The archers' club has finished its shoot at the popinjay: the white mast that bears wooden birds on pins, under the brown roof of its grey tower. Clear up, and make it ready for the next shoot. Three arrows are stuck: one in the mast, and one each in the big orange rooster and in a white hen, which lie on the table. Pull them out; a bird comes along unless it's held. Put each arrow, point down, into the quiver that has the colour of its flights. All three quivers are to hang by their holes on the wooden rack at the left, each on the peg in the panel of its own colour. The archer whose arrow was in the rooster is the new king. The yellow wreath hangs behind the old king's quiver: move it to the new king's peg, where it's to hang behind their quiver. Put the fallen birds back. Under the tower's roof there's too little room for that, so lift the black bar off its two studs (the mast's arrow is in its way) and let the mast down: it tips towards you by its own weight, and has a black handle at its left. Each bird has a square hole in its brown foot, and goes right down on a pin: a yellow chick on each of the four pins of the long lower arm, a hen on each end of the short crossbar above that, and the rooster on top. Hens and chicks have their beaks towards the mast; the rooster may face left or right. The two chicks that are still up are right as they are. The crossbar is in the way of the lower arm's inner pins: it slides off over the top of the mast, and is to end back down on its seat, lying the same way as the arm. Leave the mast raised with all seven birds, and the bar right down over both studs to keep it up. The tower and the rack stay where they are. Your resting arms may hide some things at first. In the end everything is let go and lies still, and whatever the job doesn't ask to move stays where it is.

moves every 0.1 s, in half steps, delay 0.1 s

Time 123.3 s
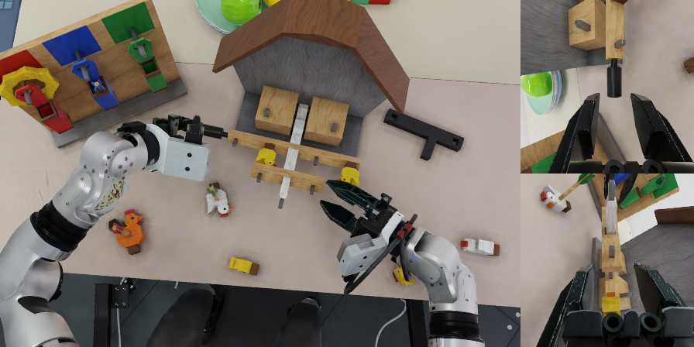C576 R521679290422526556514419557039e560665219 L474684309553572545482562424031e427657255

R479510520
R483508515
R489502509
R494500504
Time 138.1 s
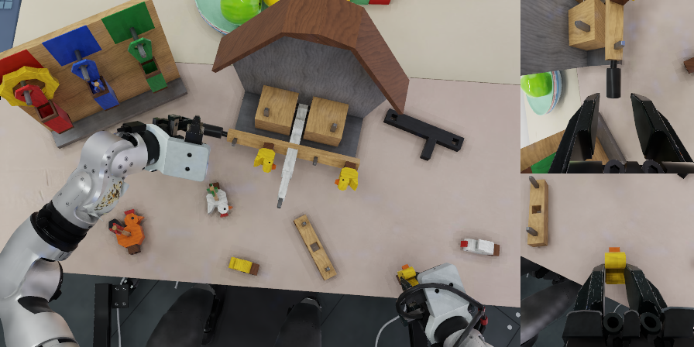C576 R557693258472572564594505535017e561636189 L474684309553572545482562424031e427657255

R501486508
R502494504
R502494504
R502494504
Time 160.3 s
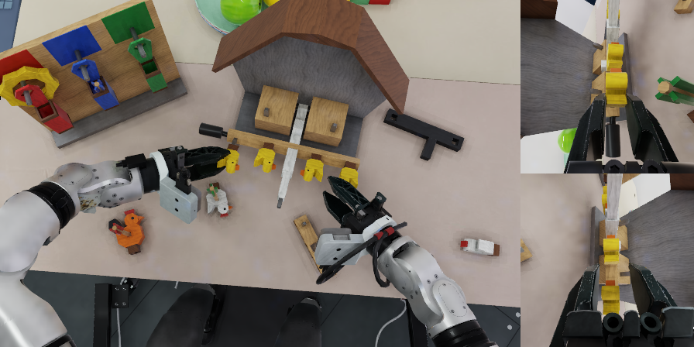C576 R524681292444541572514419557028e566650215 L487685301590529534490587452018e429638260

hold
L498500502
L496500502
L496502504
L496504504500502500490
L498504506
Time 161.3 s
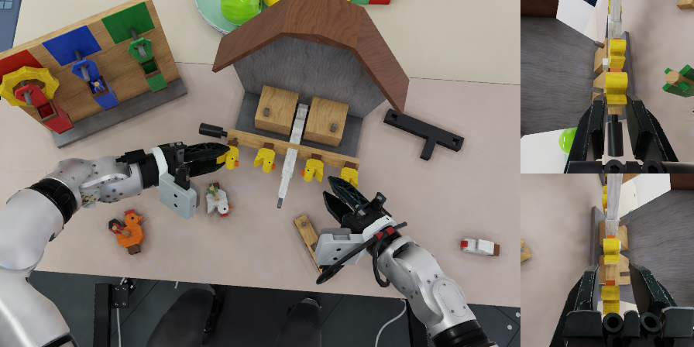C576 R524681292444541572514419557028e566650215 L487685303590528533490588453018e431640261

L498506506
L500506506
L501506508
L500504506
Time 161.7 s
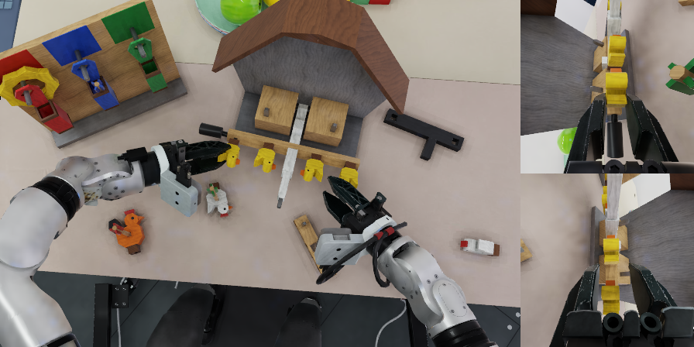C576 R524681292444541572514419557028e566650215 L488686304590528533490588453018e432641261

hold
hold
hold
R498506478494506506513 L500504504
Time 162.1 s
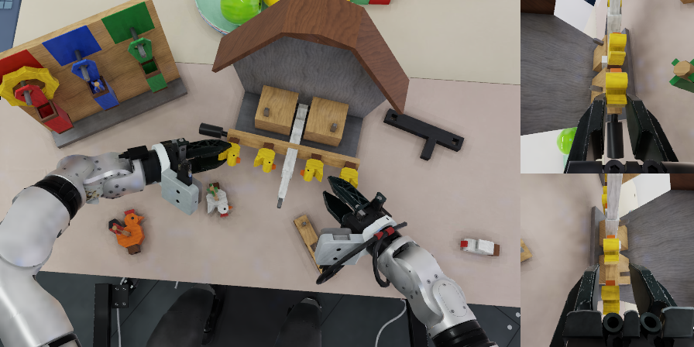C576 R524681292444541572514419557028e566649214 L488686305590528533490587452018e432641262

R499512458489510513513 L502506506
R499514438486516523508 L503506508
R497508434486520529500 L502504506
R497500454492514523500 L502504504
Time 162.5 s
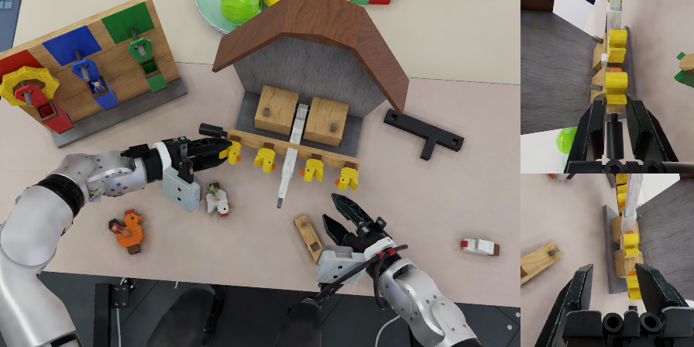C576 R526686281447543573528428563041e566645210 L488687306590528534490587452018e433642262

R495498462492514525500 L500502502498500500514
R499506458488518529500 L500500500498500500511
R500520446478522534500 L485496493500500500509
R498518450481524536500 L469490488
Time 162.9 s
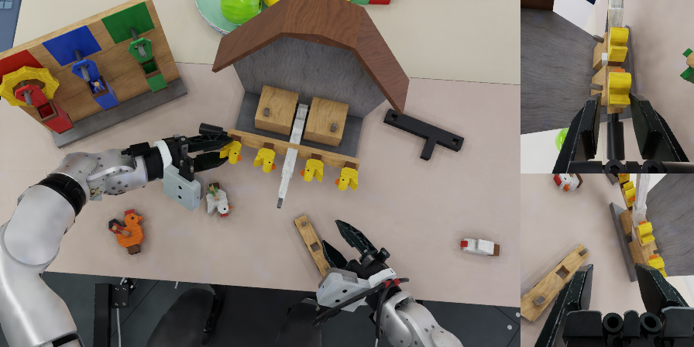C576 R526689273449542575545439565041e566641205 L488687306590528534491587452028e432642262

R501518454481524536500 L463488485
R500522452479524536500 L465492483
R502524450477524536500 L475496484
R502526450475524536500 L481498487
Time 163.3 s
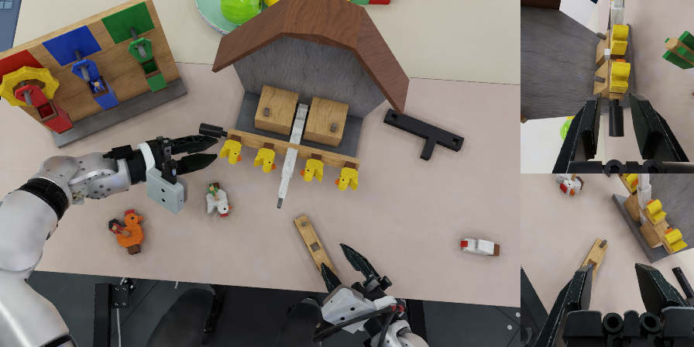C576 R527692265452541577565457563041e565641201 L481685305590527535492587452028e429641260

R502526452475524536500 L491500491
R503526458476522532500e491514467 L496502494
R501522466482516525500e492512471 L498502496
R500522472482514523500 L498504496
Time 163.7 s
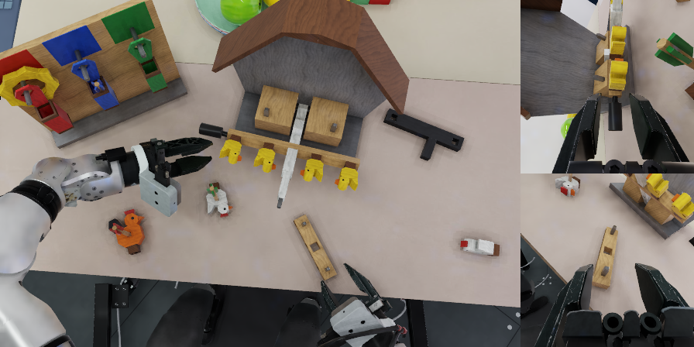C576 R528695259455542579579477557041e564642196 L481684304590527534492587452028e428640259

R500520478484512521500 L498504496
R500524476482514521500 L498504496
R498520480485510517500 L498502498
R499520484483512517500
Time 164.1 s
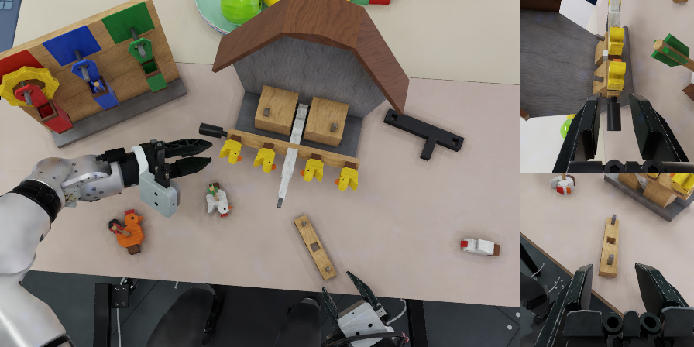C576 R529698257457542579585489552041e563644194 L481684303590528534491587452028e428640259

R499520488482512521500
R501522488482514523500
R499520488485512517500
R497514488489506511500
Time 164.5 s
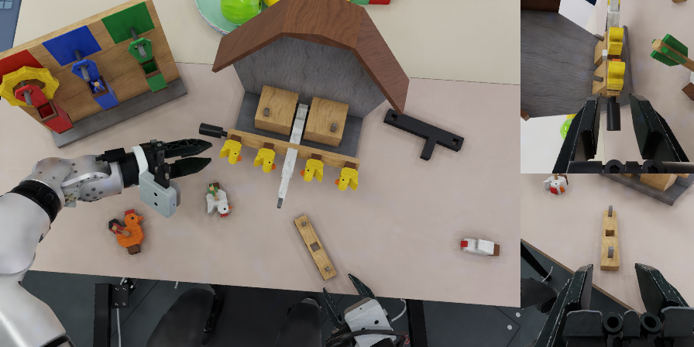C576 R530700257458544580589502546041e563645193 L481684303590528534491587452028e428640259

R495508488492502507500
R493508488494500504500
R493506490
R493506490
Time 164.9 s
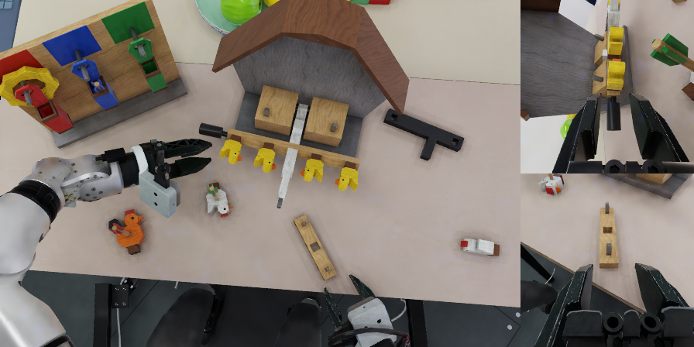C576 R530701257459544580590504544041e563645193 L480684303590528534491587452028e428640259

R493504490
R496504494
R498502496
hold
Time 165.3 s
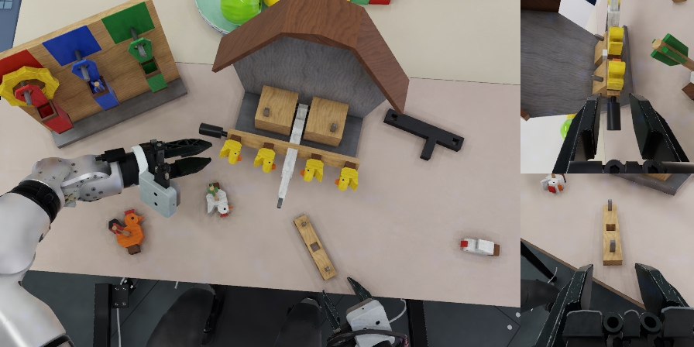C576 R529701256458545579589506544041e563646193 L480684303590528534491587452028e428640259

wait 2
R495506510
R488514523
R484520531
R486526529
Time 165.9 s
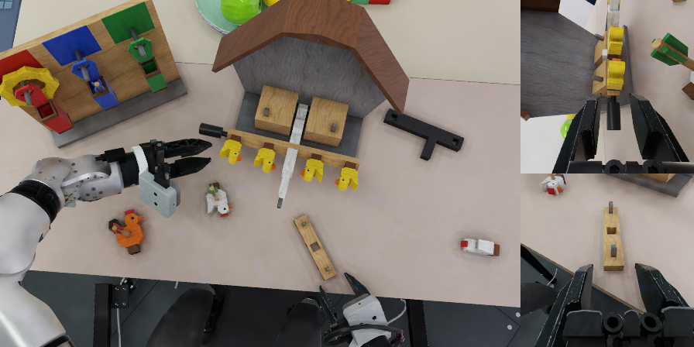C576 R527702259457543579589505545041e563649193 L480684303590528534491587452028e428640259

R492524521494498498500
R495520514494500498500
R498512506
R500506504
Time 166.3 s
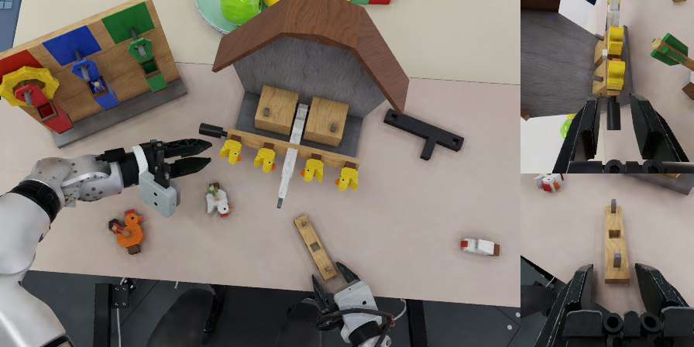C576 R526706262457545578589506546041e562653195 L480684303590528534491587452028e428640259

R502502502500500498460
R502500504500500500460
R502500502500500500473
R502500502500500500478
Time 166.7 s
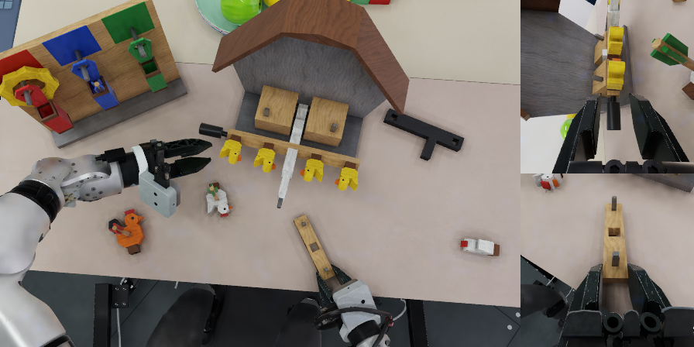C576 R526706262457546578589506546022e562654195 L480684303590528534490587452028e428640259

R502500502500502500478
R502500502500502500478
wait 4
R500486500
R500472500
R498450502
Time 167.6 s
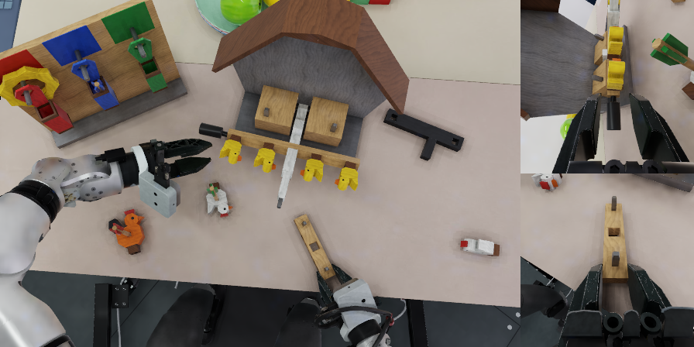C576 R526705262457547577589506545022e563651196 L480684303590528534490587452028e428640259

R496438504
R494452506
R495470508506500504490
R497486508506500502490
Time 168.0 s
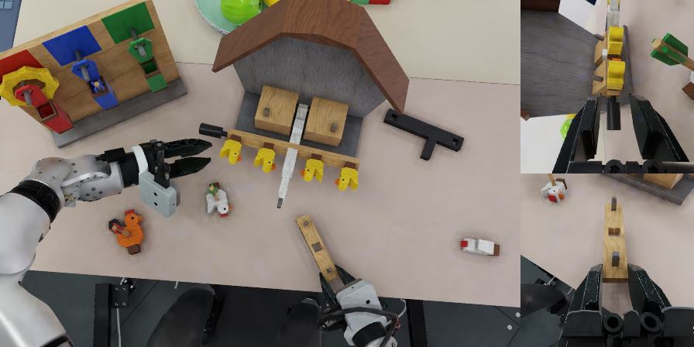C576 R526698262457547577589506545022e564645197 L480684303590528534490587452028e428640259

R498492504
R498494502
R498494502
R498494502
R498496502
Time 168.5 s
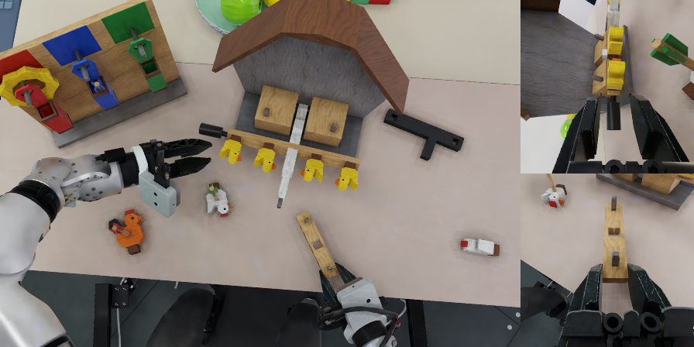C576 R526697262457546578589506545022e564645197 L480684303590528534490587452028e428640259

hold
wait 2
R484504499500492502490
R466506499500482504490
R441512494502470504490
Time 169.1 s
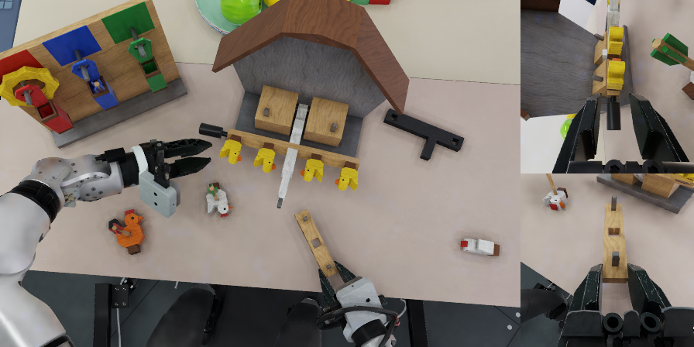C576 R524696263454544577587506548022e564646198 L480684303590528534490587452028e428640259

R429520489500462504490
R427514489508460499490
R431508487512460495490
R439496489519464493490
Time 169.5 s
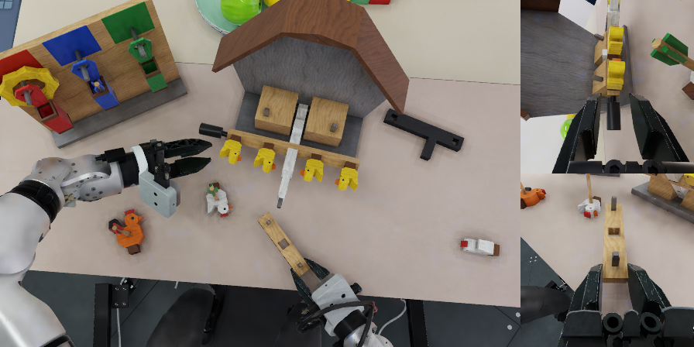C576 R511697263438538568575503567022e564653199 L480684303590528534490587452028e428640259

R445488490525466492490
R455482493529470490490
R462476495533472489490
R474472500535476487490
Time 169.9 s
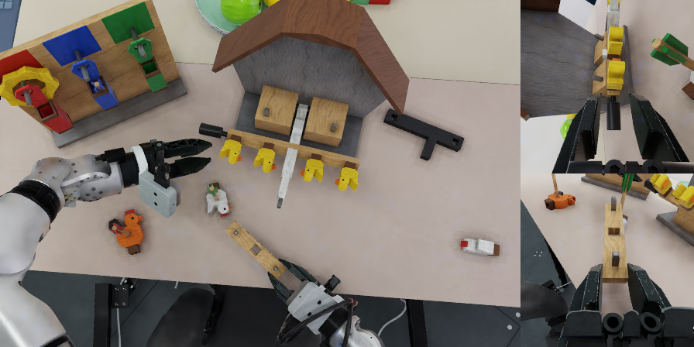C576 R503693262428531562561486578022e563657201 L480684303590528534490587452028e428640259

R480468502537478487490
R494466506539482485490
R505462510541484485490
R517458515541488485490
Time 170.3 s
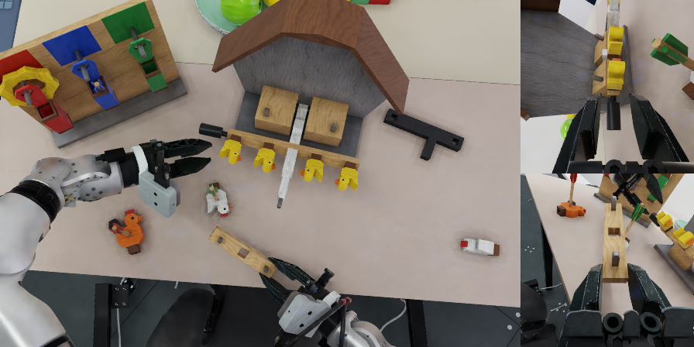C576 R501687263423524559550464579022e563656202 L480684303590528534490587452028e428640259

R523456518543490483490
R530454522541492481490
R532456524538490477490e506476506
R532454530534490473490e509470509
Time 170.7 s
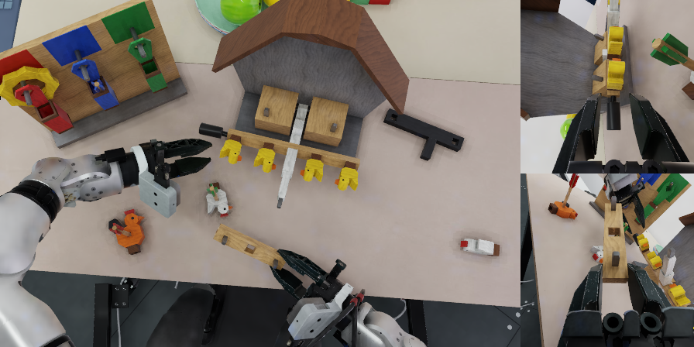C576 R505680266422519559539441571022e565652204 L480684303590528534490587452028e428640259

R532454532532490470490
R531458534526490468490
R529462534522490468490
R524466532518492473490
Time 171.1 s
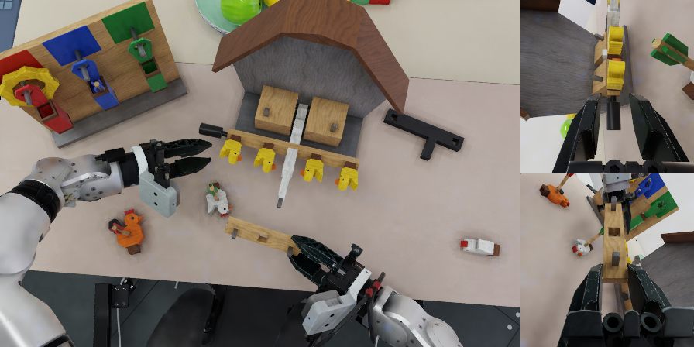C576 R510674270421525556521425563022e566646206 L480684303590528534490587452028e428640259

R522468530514494477490
R518480527511498487490
R514488527508502493490
R512496525
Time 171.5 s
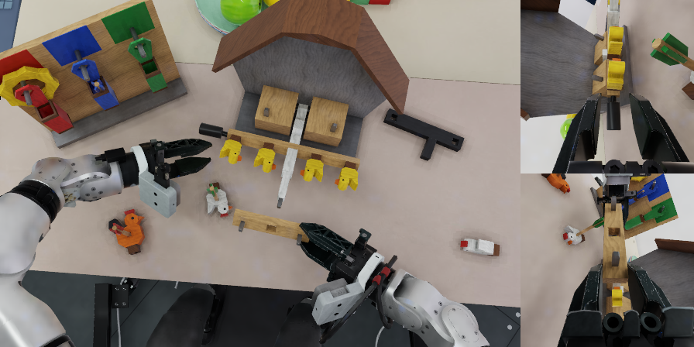C576 R512670274422528555511419557022e567642209 L480684303590528534490587452028e428640259

R512506521500502496490
R511504517
R509502509
R506500506
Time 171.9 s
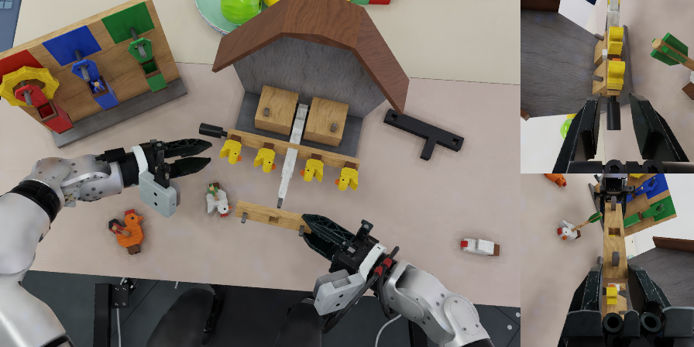C576 R513671276422530555509419557022e567644210 L480684303590528534490587452028e428640259

R506496506
R507496508
R507496508
R505496508
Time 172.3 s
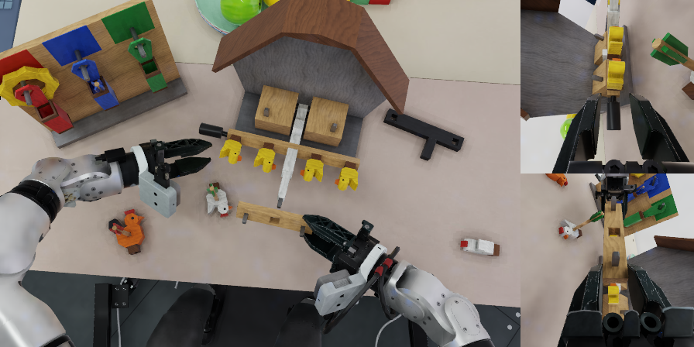C576 R513671276422530555509419558022e567644210 L480684303590528534490587452028e428640259

R502496504
R500496502
R500498502
hold
